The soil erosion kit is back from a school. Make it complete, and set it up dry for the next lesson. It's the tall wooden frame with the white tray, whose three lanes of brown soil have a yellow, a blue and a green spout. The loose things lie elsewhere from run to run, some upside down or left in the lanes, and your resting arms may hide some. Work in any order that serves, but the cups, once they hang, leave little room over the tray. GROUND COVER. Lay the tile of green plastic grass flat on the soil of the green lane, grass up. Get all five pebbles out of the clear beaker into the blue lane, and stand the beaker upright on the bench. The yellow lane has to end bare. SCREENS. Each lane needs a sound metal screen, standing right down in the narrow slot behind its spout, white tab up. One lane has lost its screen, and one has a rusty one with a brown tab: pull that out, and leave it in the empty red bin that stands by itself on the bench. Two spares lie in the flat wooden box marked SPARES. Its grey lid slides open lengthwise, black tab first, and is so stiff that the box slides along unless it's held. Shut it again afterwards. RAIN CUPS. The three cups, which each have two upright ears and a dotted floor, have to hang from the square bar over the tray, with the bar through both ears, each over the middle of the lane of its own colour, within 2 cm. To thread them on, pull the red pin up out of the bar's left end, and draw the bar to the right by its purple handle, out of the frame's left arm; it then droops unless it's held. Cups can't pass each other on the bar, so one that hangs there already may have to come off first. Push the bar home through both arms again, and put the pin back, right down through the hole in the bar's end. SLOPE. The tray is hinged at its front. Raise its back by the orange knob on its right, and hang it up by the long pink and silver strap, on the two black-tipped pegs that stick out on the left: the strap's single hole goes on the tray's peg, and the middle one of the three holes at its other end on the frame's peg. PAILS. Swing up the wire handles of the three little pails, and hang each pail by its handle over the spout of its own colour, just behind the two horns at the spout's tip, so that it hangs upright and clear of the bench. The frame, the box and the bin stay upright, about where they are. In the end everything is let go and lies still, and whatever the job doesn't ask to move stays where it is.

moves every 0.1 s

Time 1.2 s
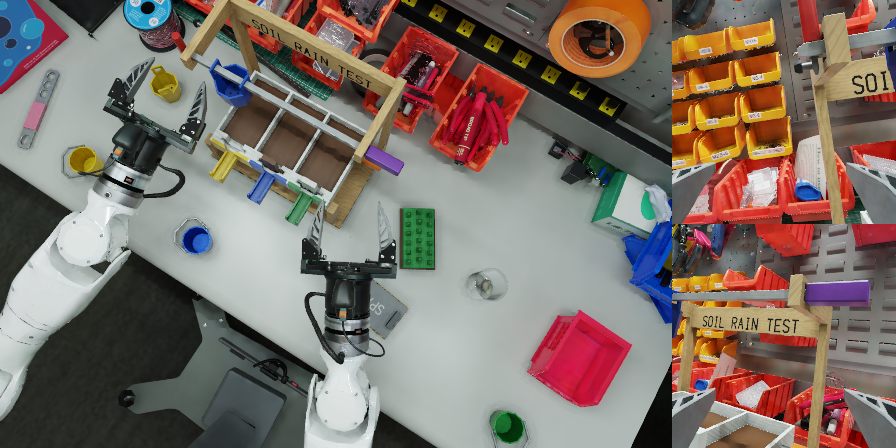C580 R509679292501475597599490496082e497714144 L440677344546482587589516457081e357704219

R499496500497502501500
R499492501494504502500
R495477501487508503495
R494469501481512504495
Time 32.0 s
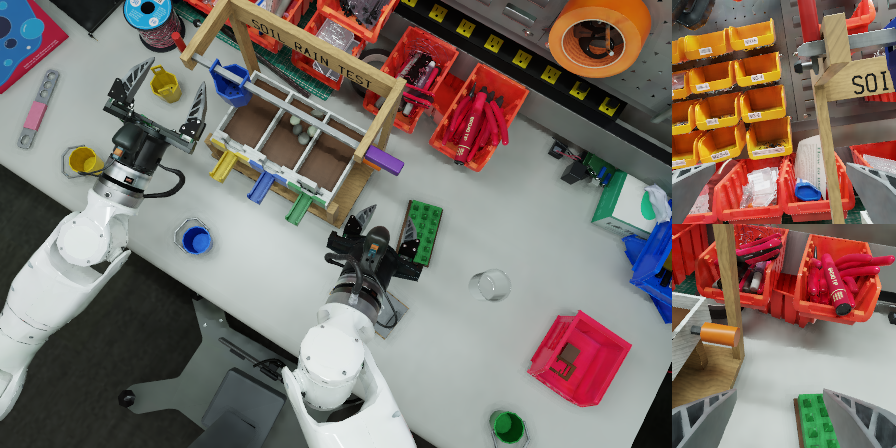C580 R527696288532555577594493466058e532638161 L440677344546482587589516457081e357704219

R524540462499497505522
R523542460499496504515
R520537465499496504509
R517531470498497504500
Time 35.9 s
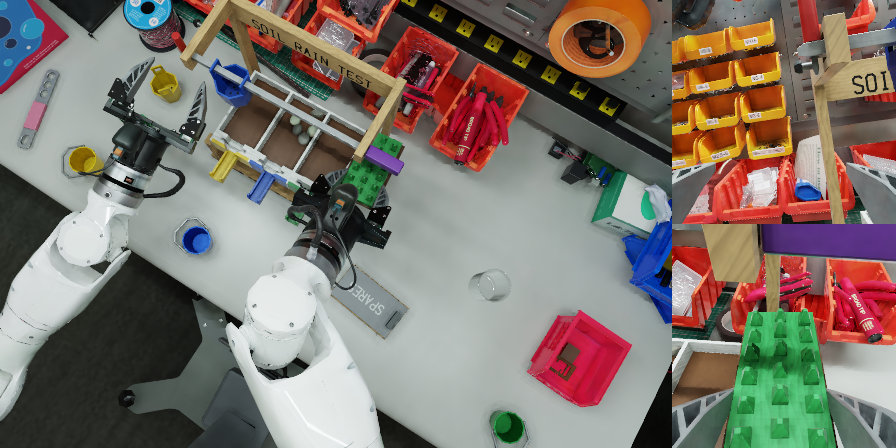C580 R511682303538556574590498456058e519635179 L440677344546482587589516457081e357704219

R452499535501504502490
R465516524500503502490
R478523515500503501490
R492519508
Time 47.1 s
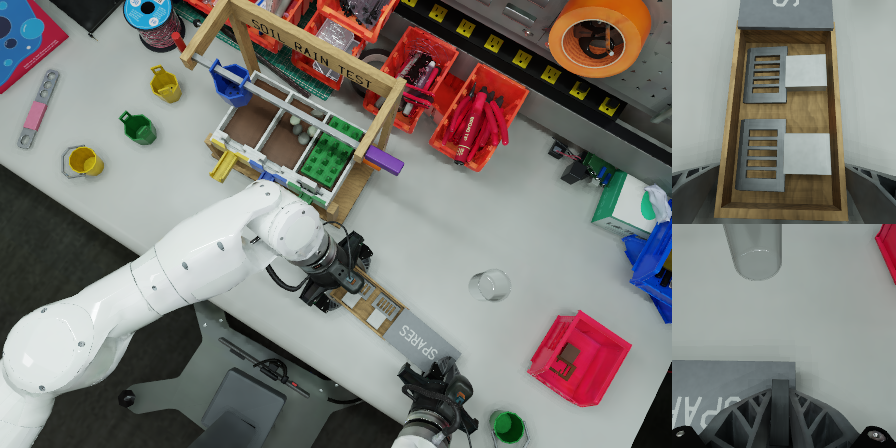C580 R554723228539577551578501438012e538647117 L510727262537588471437500422073e418656238

R503500500500501499520 L497502503500500500509
R500495499500501499515 L495495504500499500507
R495489499 L496487503
R493480498 L492478506502506499500
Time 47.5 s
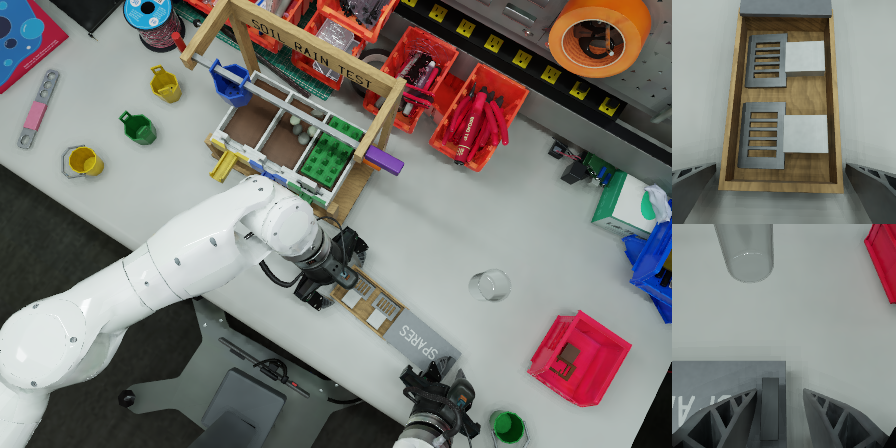C580 R555721227541577549577500437029e538647116 L507725264536589471436500423080e416655239

R494473497 L490473507505511500500
R495477499 L495481503510517500490
R496483500 L502491495512523500490
R496492500 L505496488512526501487e518487488
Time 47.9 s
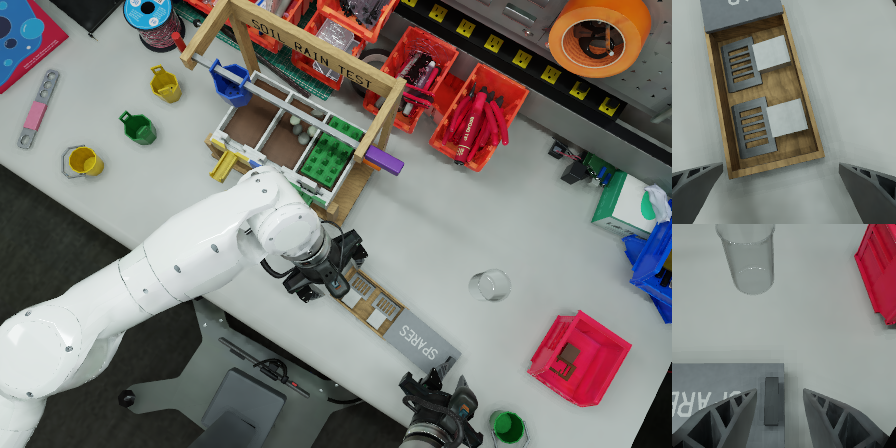C580 R554714225541577550577500437029e537647113 L505720264527593474418509444070e418650238

R497496502 L505495491512525501492
R498498502 L502496495514524502489
R498498502 L504496492513524501492
R498498502 L505496489512525501488
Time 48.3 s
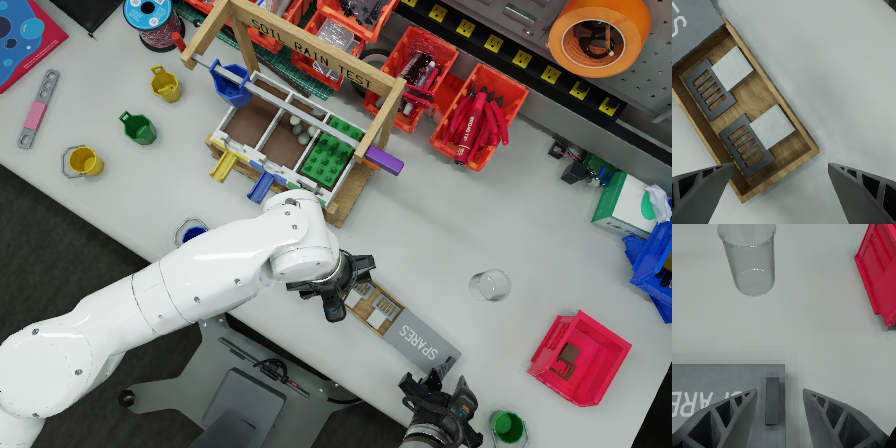C580 R554713225541576550578500437029e537647113 L505719262517597485403514479056e422645235

R498498502 L505496489512526501492
R498499501 L505496489512526501489
L505496488512525501493
L505497488512525501493e499479497
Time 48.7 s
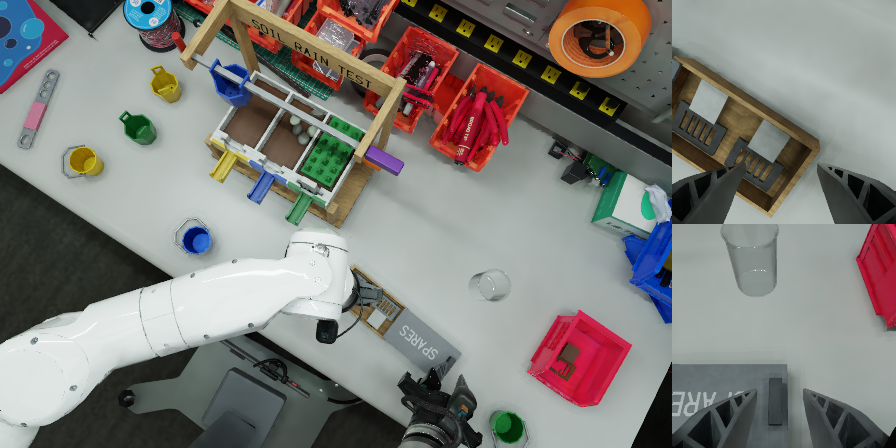C580 R553713226541576550578500437029e537647113 L507718258512599497402513518043e422641235

L504497489512526501500e498477497
L500497495513525502500
L502497491511523501500
L502497492509519501500
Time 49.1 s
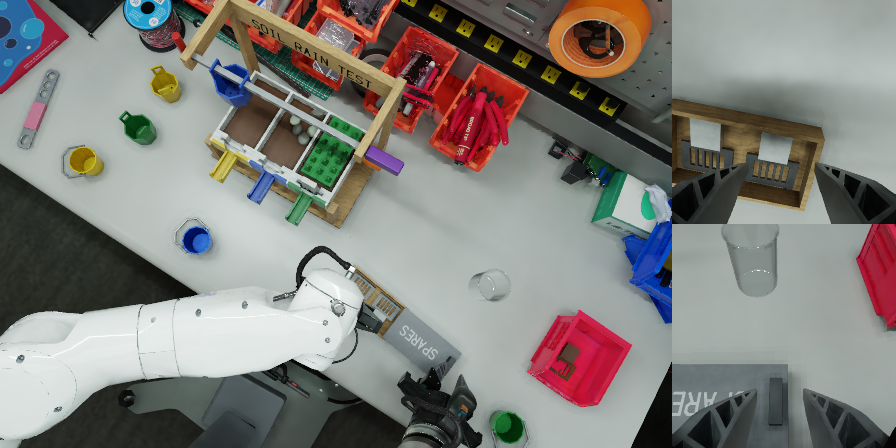C580 R553713226540576550578500437029e537647113 L508717256512599511414504551041e421634234

L501497491507516501500
L501498493504510500500
L501499495502506500500
L501499497501503500500
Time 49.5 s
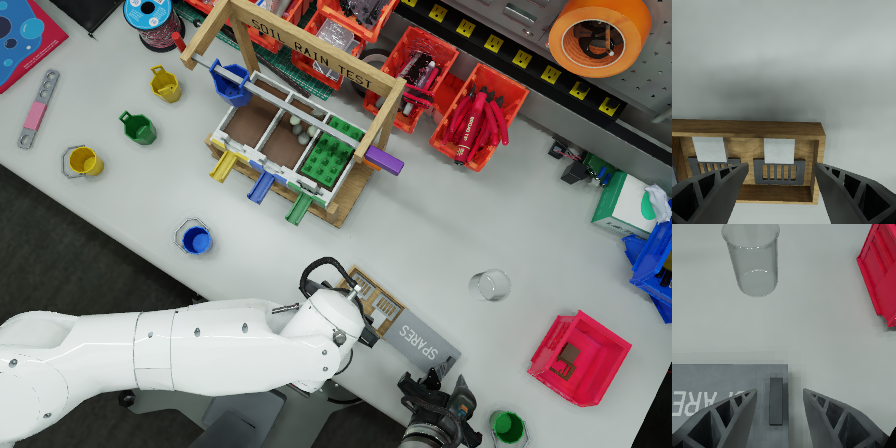C580 R553713226540576550578500437029e537647113 L508716255512598516421500562041e420632234

L501499497
L501499497
L501499497
L501499497
L501500498
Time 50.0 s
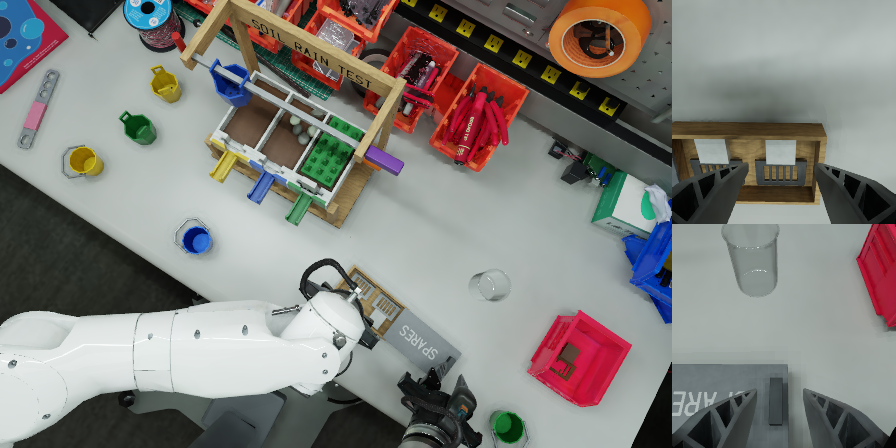C580 R553713226540576550578500437029e537647113 L508716255513598516422500563041e420632234

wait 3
L502507501
L504514502
L504524502
L504530502
